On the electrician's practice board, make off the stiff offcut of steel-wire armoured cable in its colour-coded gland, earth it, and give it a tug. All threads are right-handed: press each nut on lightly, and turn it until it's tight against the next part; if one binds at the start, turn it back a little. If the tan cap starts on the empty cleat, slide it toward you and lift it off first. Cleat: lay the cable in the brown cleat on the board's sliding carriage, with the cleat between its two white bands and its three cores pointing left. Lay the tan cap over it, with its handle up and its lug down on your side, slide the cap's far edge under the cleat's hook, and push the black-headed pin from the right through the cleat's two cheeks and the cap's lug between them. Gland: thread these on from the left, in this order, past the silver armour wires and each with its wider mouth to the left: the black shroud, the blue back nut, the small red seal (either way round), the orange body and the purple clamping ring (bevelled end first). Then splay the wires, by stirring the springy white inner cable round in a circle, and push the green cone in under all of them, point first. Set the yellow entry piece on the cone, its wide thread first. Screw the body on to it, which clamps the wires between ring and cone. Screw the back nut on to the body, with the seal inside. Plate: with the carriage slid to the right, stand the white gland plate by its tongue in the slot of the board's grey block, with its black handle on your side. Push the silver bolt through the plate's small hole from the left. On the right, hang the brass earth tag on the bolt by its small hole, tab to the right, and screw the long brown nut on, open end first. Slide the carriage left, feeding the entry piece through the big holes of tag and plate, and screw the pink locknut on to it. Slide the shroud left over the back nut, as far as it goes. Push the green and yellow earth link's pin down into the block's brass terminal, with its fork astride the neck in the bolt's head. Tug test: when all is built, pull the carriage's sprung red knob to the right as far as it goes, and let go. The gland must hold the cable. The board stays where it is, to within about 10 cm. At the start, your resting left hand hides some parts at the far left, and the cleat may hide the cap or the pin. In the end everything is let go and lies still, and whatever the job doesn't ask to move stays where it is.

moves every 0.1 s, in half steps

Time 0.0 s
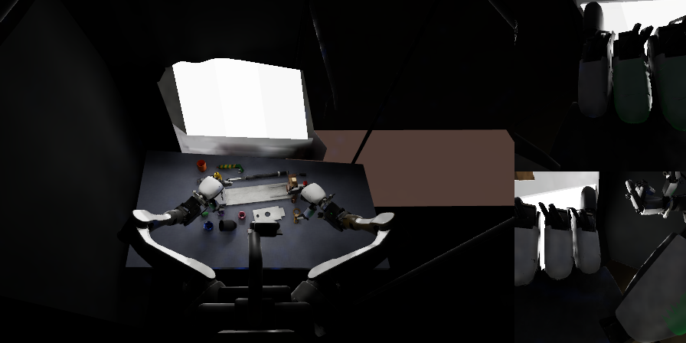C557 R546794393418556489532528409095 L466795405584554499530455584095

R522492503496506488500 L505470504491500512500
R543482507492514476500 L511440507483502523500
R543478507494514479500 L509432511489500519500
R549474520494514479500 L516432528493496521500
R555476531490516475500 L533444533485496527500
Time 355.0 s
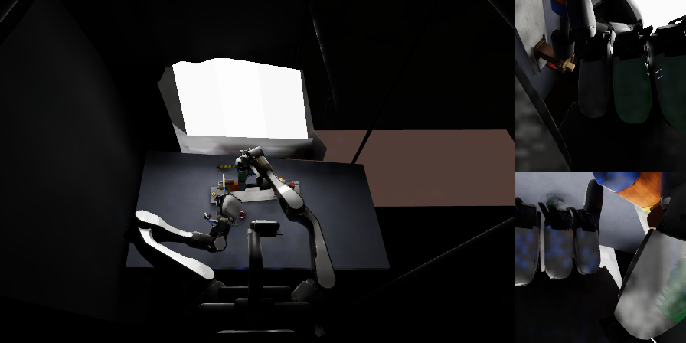C557 R483798423456571446508443418063 L463791389501589545543459580044

R513498513 L564532481497502532507
R506498508 L567536486497502532506
L562540495497502535506
L558546500497500535505
L535528506500498520500
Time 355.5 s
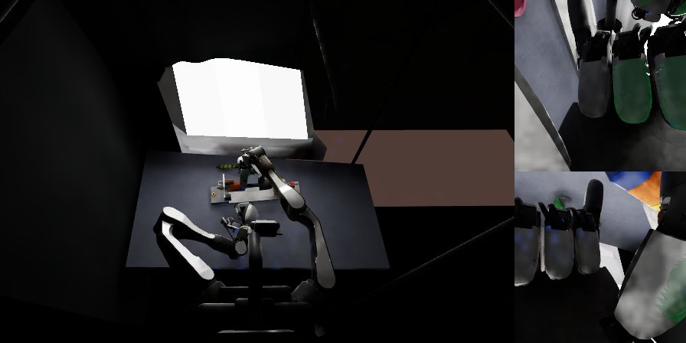C557 R485797425456572447506444418063 L479803385474588540557481580047

L525526513501498517500
L512522521503498523500
L508526524502496526500
L502512519505496516500
L496508521505494514500
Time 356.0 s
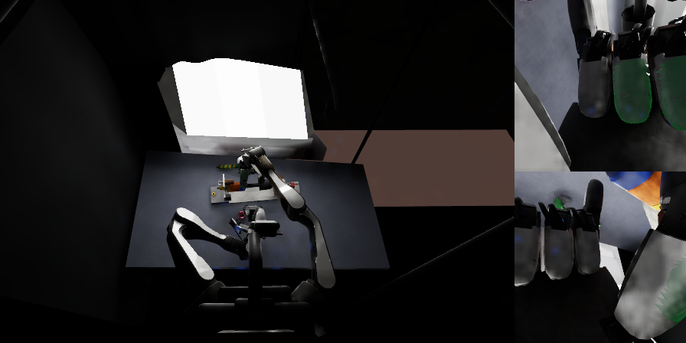C557 R485797425456573447506444417063 L485810386463585538561491579048

L490506526505494516500
L485506527505494516500
L487502525505496514500
L486500524506496511500
L483500523506494511500
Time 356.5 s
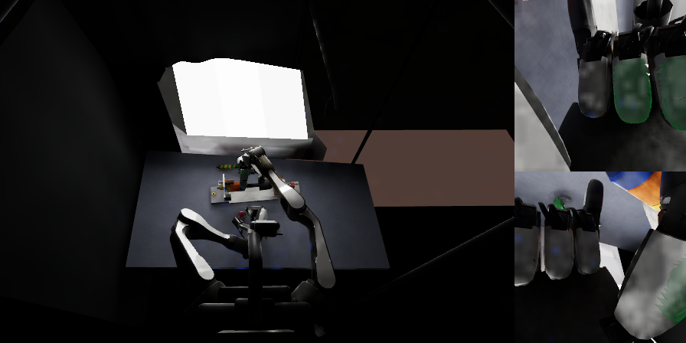C557 R485797425456573447506444417063 L486814388456581538562498578048

L481500525505494514500
L482498522505494514500
L482494519507494509500
L481488518506494505500
L479486516508494504500
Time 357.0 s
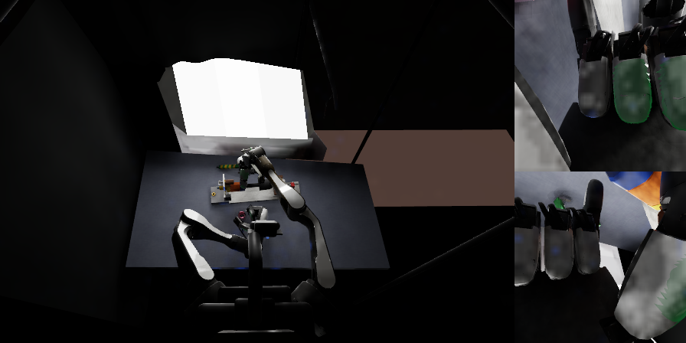C557 R485797425456573447506444417063 L487816389453580537563501578048

L478484517508494504500
L477486516506494505500
L477486516506494505500
L480488513505494504500
L487492510504496502500
L494496505
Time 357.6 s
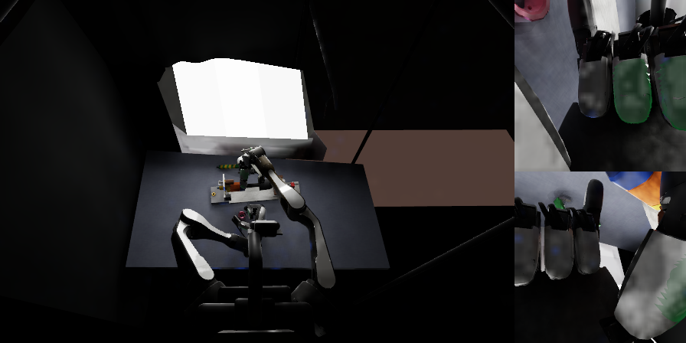C557 R485797425456573447506444417063 L484814391450578538561500579048

hold
hold
hold
R495508494 L500512500
R491514489 L500520500
R492518486 L500526500
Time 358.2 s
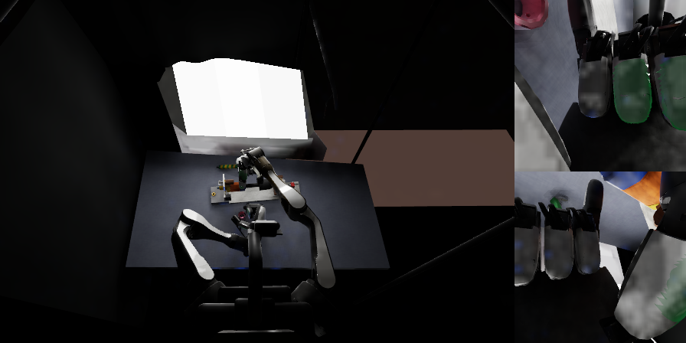C557 R484798424455572448507444417063 L483815392450577539560499580048

R500516490 L502520496
R502514493 L505516496
R501510494 L505516496
R497512492 L503518498
R497514492 L503520498
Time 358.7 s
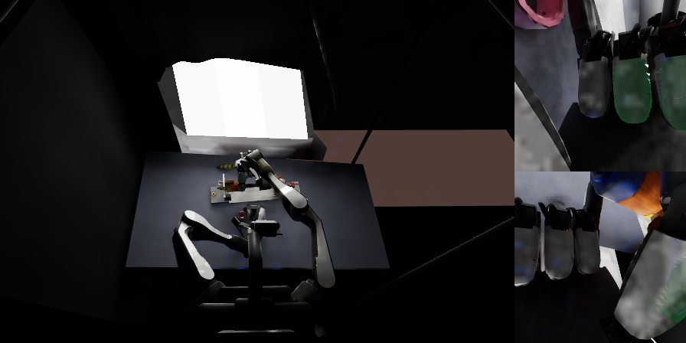C557 R483801422455572448507444417063 L483819392450578538560499580048

R497516492 L503518498
R498510494499500498465 L503514498500500500460
R501506494499500498465 L505508496500500500460
R500504497500500500475 L503504498500502500461
R502502496499500498492 L503502498500502500469
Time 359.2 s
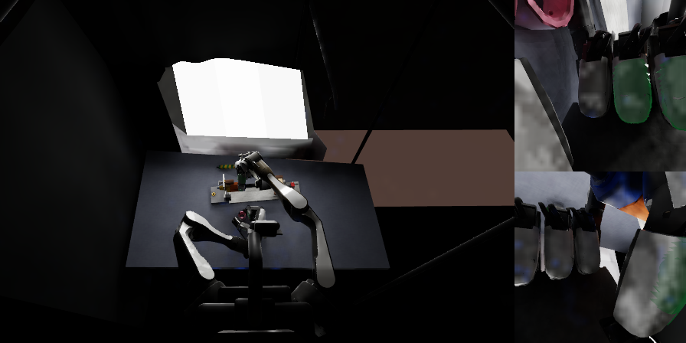C557 R482802422456573449507445416042 L484821392450577539560499580034

R502502496497500500492 L502502496497500500469
R502502496497500500492 L502504496497500500469
R502502496
hold
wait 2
L500488480493494488490
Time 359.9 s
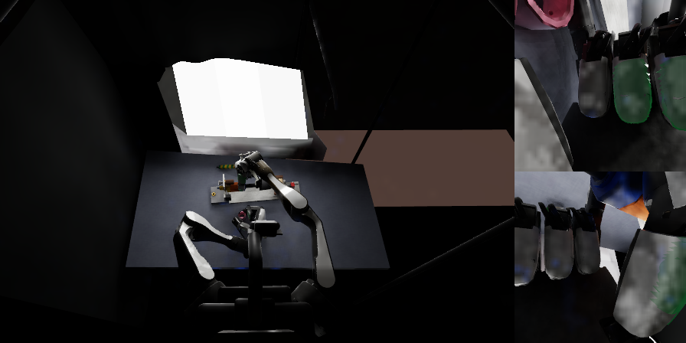C557 R482802422455573448507445417042 L484821392450577539560499580034

L498474458488486474490
L492462448484482469490
L487454454485482471490
L473448465488480471490
L465446471490480470490
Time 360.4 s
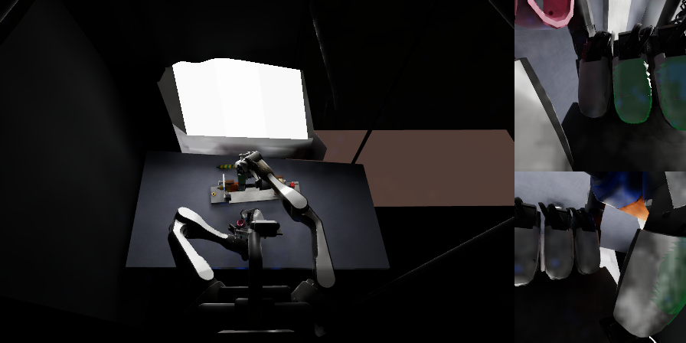C557 R482802422455573448507445417042 L483816380467592520549499587034

L453446478488480471490
L445446487488480471490
L434448500488480471490
L427450511489478473490
L422454523489476473490
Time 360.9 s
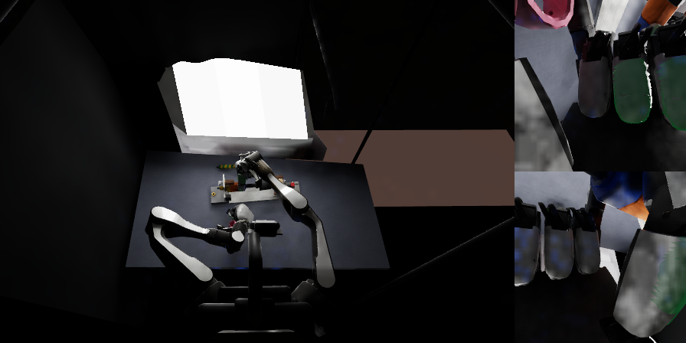C557 R482802422455573448507445417042 L474807374491600502535501594034

L421458531489476473490
L419462540491476472490
L420466544491476472490
L424472549488476471490
L425476556488474471490
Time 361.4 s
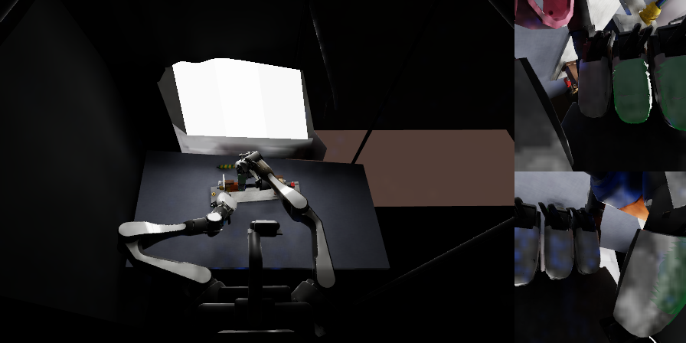C557 R482802422455573448507445417042 L460801381520597487520509597034

R497500500 L431482561490474470490
R496500498 L437484562490474470490
R493500498 L445490563488476471490
R490498497 L453494567487476470490
R490498497 L460498569488476469490
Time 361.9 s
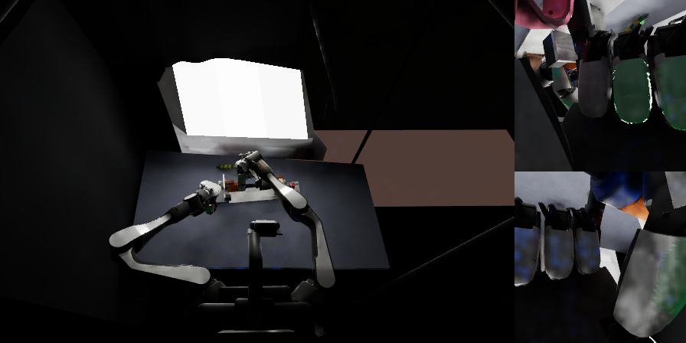C557 R483802422455573448506445417042 L449800393546587480506519598034

R488498497 L464502571488476469490
R486498495 L476506570485478468490
R484498495 L481510570484478469490
R484498495 L491508547491486482490
R485498497 L498510542492486483490
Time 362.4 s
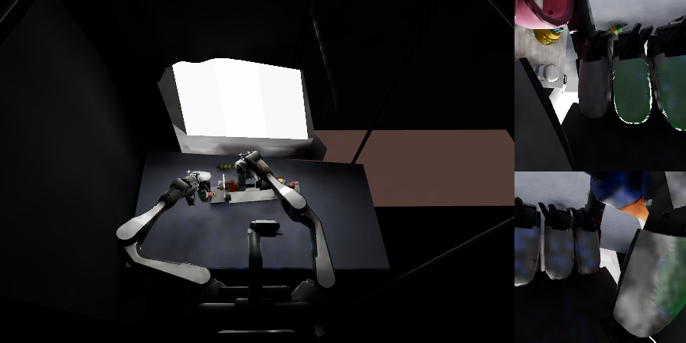C557 R483802422456573448505445417042 L444801406567572481497529596034

R486498495 L502512539491488482490
R484498495 L502512542490488480490
R485498497 L498510527494492489490
R486498495 L502508522494494492490
R489498496 L502508519494496492490
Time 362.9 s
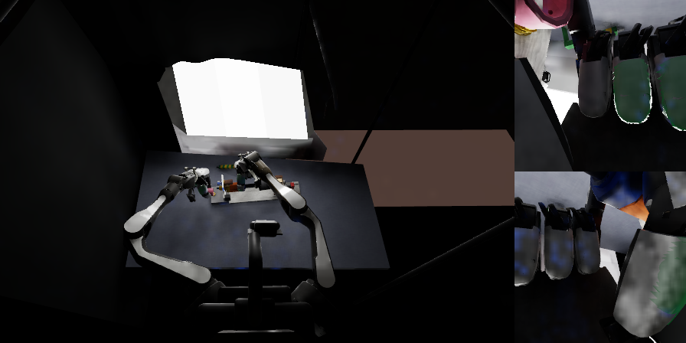C557 R482802422456574448506445417042 L445803413576562481494535593034

R492498496 L505508519494494489490
R496498498 L503508518495494491490
L502508516495494494490
L502508516495496494490
L504508515495496494490
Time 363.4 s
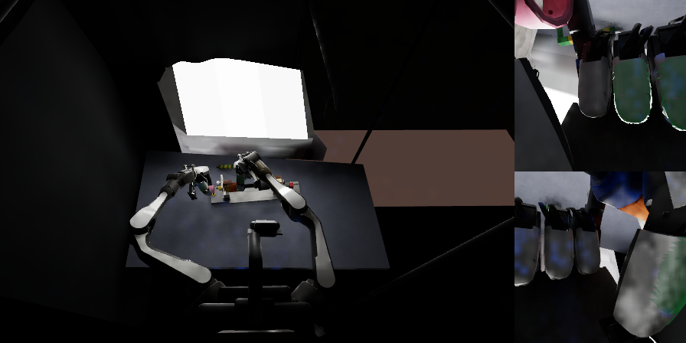C557 R481802421456573448506445417042 L445804417581556483493539592034

L502504509496496495490
L501502504
L500502500
hold
hold
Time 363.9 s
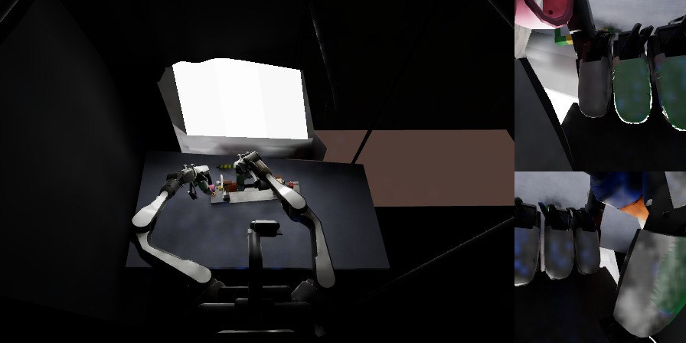C557 R481802421456573448506445417042 L445805418582554483492540591034

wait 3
R500500503
R501500507
R501504507
R499506506
R500504503
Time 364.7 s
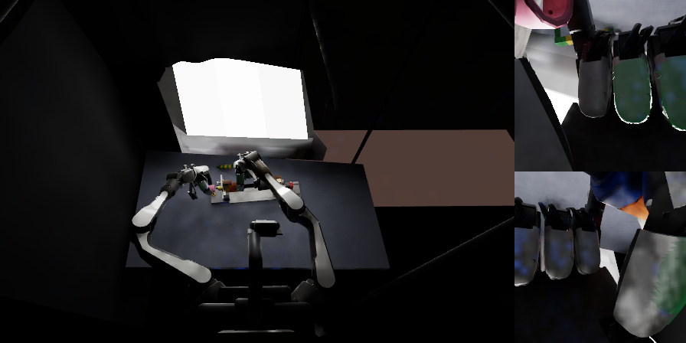C557 R481802421455572447506444417042 L445805418582554483492540591034

R502502499
R501498502
R502494503
R501496507
R499498508
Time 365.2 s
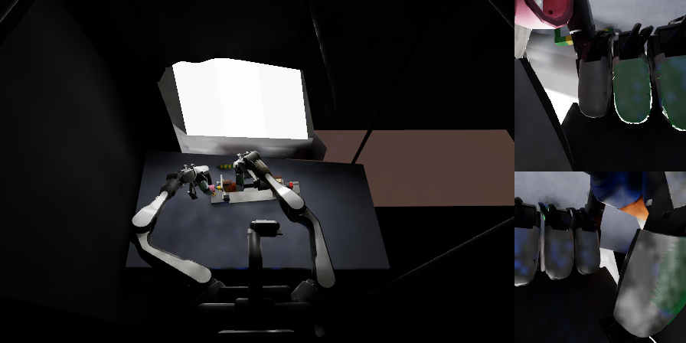C557 R480802421455573448507444417042 L445805418582554483492540591034

R497500510
R497504510
R498506507
R498506504
R498502504
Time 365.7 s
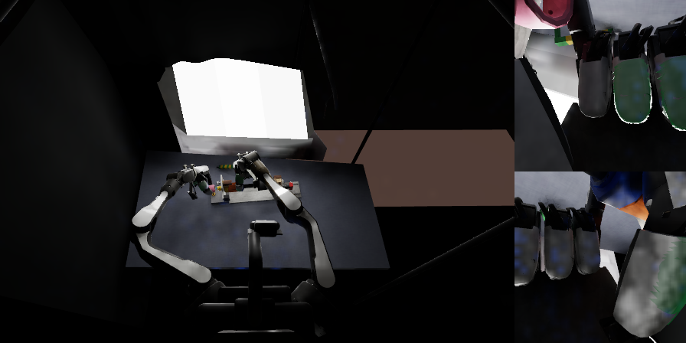C557 R480802421455572447506443418042 L445805418582554483492540591034

R499498506
R499498506
R499500506
R498500504
R499500506
R499500506
R500500503
R501500504
hold
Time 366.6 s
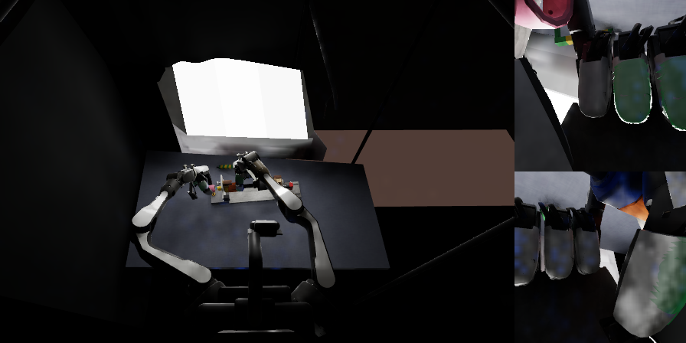C557 R480802421456573448506444417042 L445805418582554483492540591034

hold
hold
L507498499
L517496499
L522496498
L529496498500504497490
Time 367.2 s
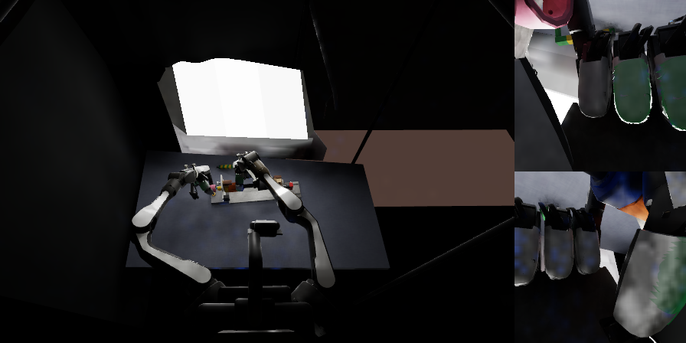C557 R480802421456573448506444417042 L447805418582554484491540591034

L523496497
L517496499
L514498499
L513500497
L514502499
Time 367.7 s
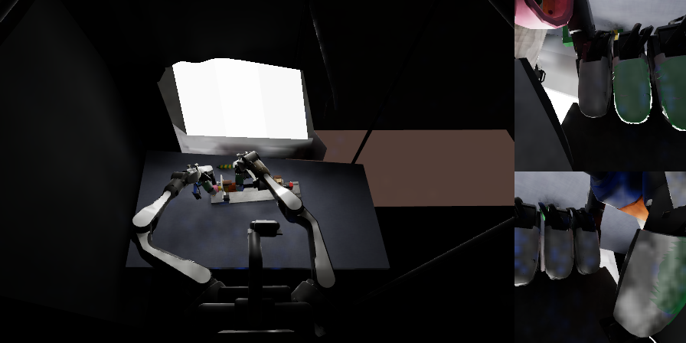C557 R480802421456573448506444417042 L450804418583554483492541591034

L514502502
L515500503
L517498502
L520498500
L523496500
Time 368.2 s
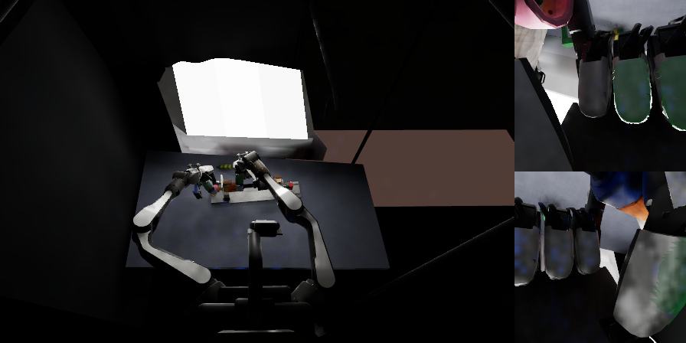C557 R480802422456573448506444417042 L451804418582555483491540591034

L527496499
L529498498
L519502498
L509500498
L506500498
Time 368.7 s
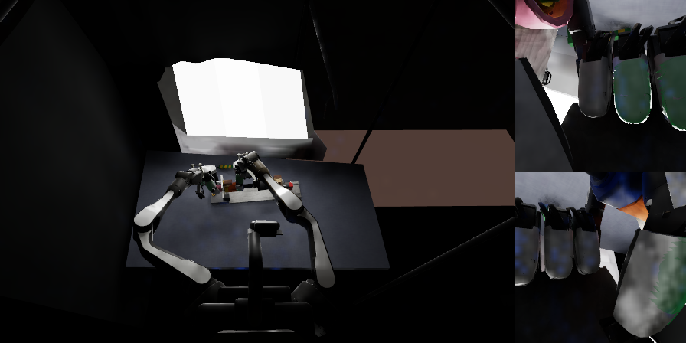C557 R480802422456573448506444417042 L454804418582554483492540591034

L506500498
L506500498
L506500498
L506500498
L506500498
L506500498
L506500498
L504500499
L504500499
hold
L504500499
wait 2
L503500500516498501490
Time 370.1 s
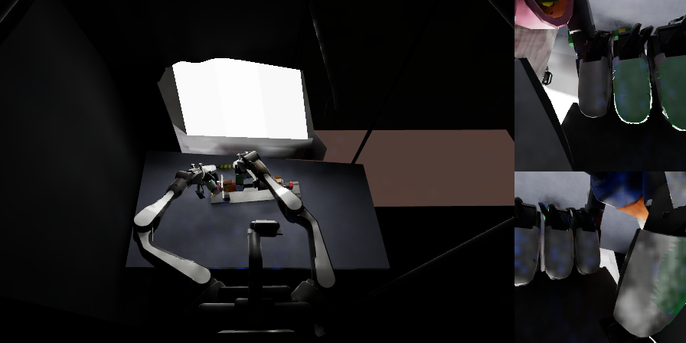C557 R480802422456573448506444417042 L454804418582555484492539592034

L503500500532498503490
R496500498 L500500497532502505490
R495500496 L498500494525506506490
R495500496 L496500495516504505490
R495498496 L496500495514506505490
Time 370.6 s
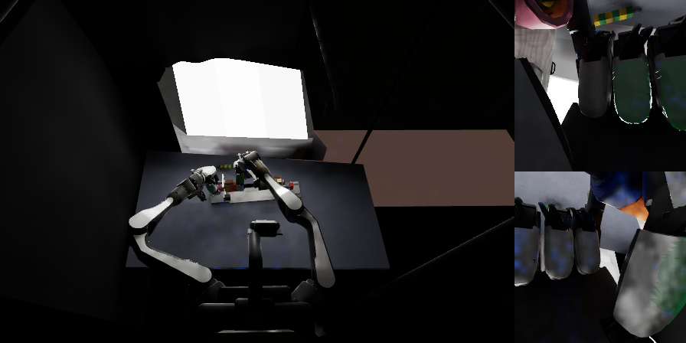C557 R481802422456573448506445417042 L455804419582557497489522597034

R496500498 L498500497514506505490
R496500498 L498500497514506505490
R496500498 L498500497516506505490
L498500494516506505490
L498500494528504506490
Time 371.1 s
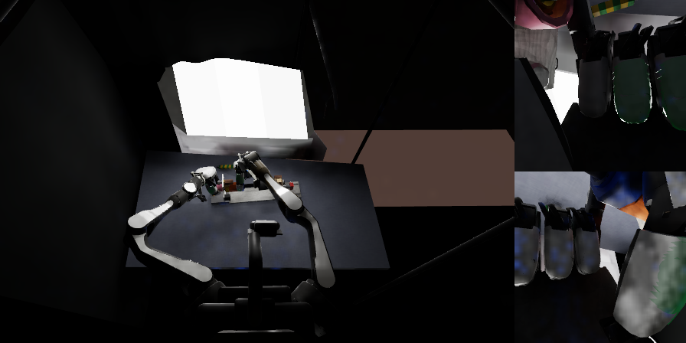C557 R481802422456573448505445417042 L455804419581558503489511599034

L498500494536504507490
L499500496545504508490
L498502494545504508490
L498502494540502509490
L499502496539500508490
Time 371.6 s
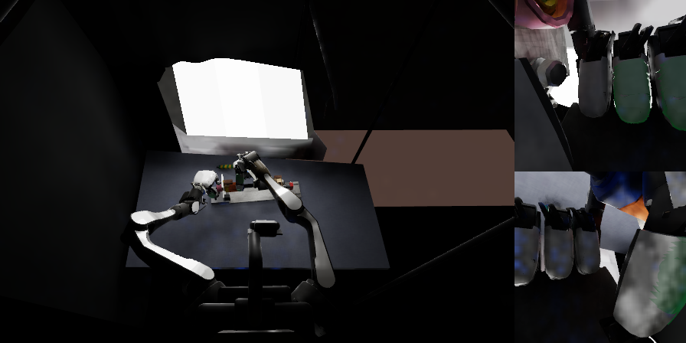C557 R480802422456573448506445417042 L455804419578558522489478597034

L502502496538500506490
L502502496538500506490
L503502498524502504490
L503504498510504503490
hold
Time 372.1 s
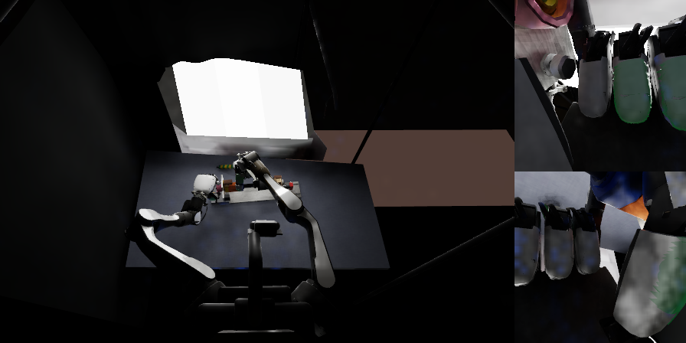C557 R480802422456573448506445417042 L455804419577554534488459591034

hold
L503502498
hold
hold
hold
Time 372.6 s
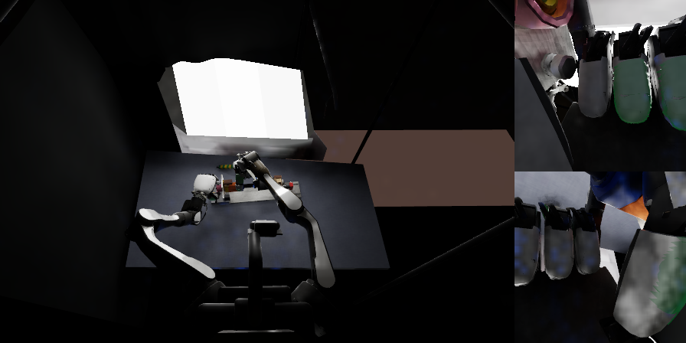C557 R480802422456573448506445417042 L455804419577554534489458590034

hold
hold
L502500499500500500519
L502500499500500500519
L502502499500500500516
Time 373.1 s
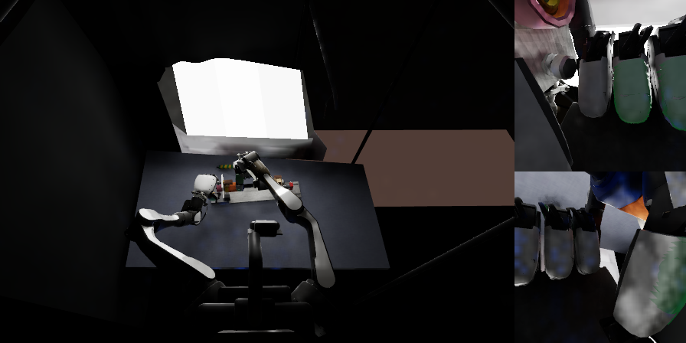C557 R480802422456573448506445417042 L455804419577554534490459590039

L500500500500500500510
L498500501500500500507
L498500501500500500506
L498500501500500500505
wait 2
L497498500486500501500
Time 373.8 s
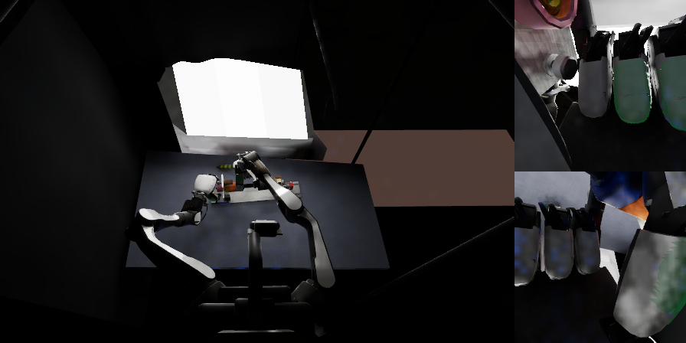C557 R480802422456573448506445417042 L456804419577555532490460591044

L496498501468498502500
L495492504462498499500
L494484505463498498500
L489482509463496498500
L487482510462494497500
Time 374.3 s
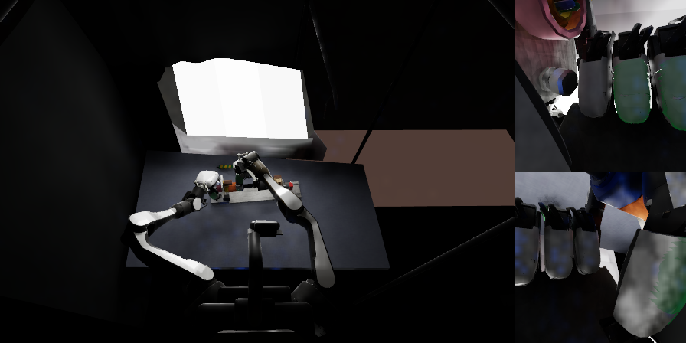C557 R480802422456573448506444417042 L456805417576564512492491599044

L490482510464494493500
L494482512464496490500
L495484514471494489500
L499484511473494488500
L500484510470494488500
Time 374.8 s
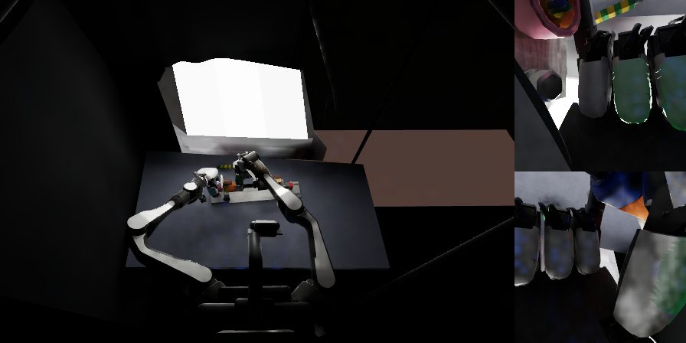C557 R480802422456573448506444417042 L455805417576565498491513599044

L502486509465494487500
L502486509459496486500
L505486506453496486500
L510484503461500485476
L516484498468502485476
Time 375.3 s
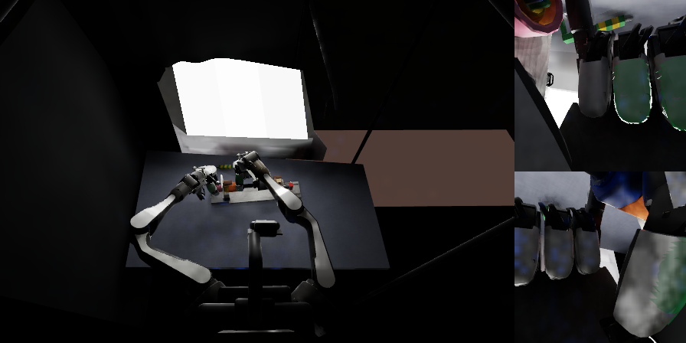C557 R480802422456573448506445417042 L453805418576564489489529595037

L519484498478502484483
L515484503489496486494
L511486507497494490494
L509486505501496492494
L512486506515496493504
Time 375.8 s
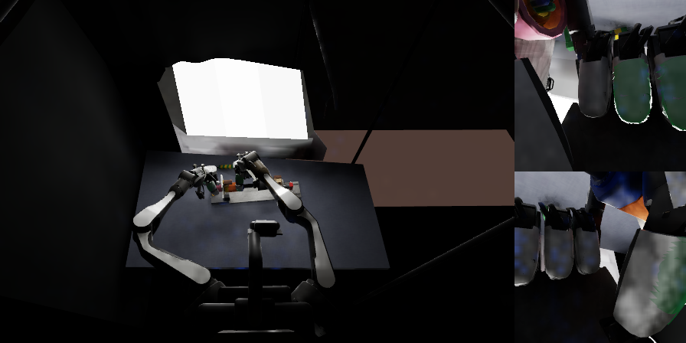C557 R480802422456573448506445417042 L453805418577562483491536593033

L511488507531496494500
L510486503532498495500
L509486498528502496500
L507486499523502497500
L507486499520504497500
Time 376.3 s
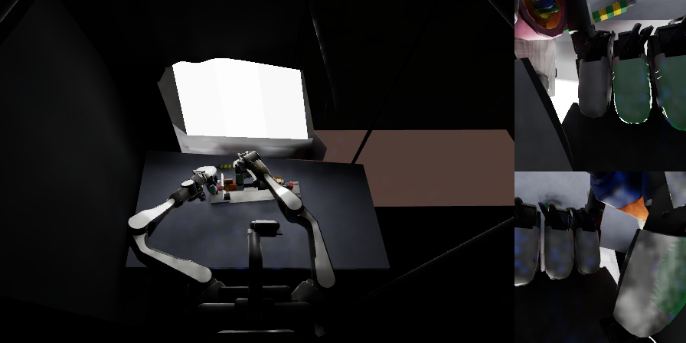C557 R480802422456574449506445417042 L453805419576565499487516598033

L509488498526502498500
L508490497530502497500
L508490497537500499500
L509492498546500500500
L510492497547500502500
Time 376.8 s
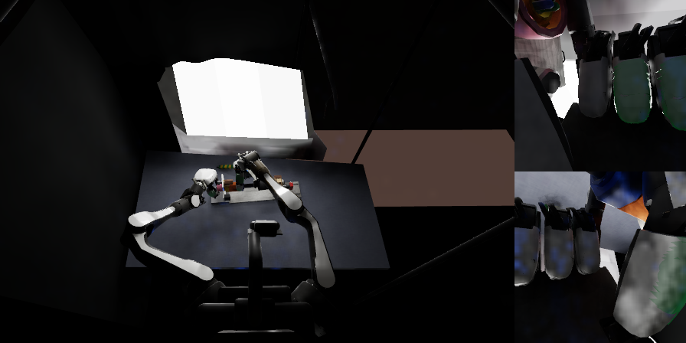C557 R480802422456573448506444417042 L454804419575565516491487599033

L509494498543498500500
L508492501543496500500
L508492501543496500500
L510494500528498496500
L510494500512500496500
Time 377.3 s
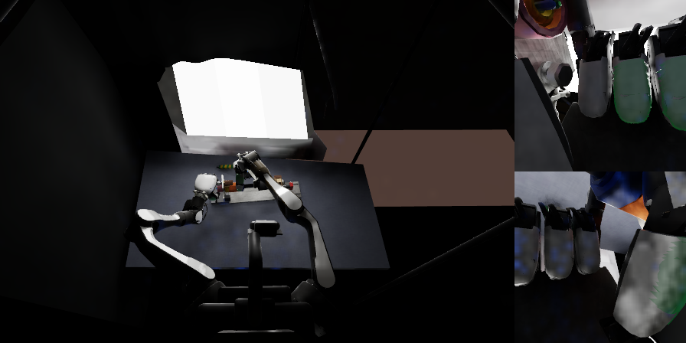C557 R480802422456573448506444417042 L454804419573559535489460591033

L508492501
L508492501
L508492501
L508492501
L508492501
L508494501
L507494499
L506494501
L506494501
L506496501
L506496501
L506496501
L503496500
L503496500
L503496500
L503498500
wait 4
L503498500502500499521
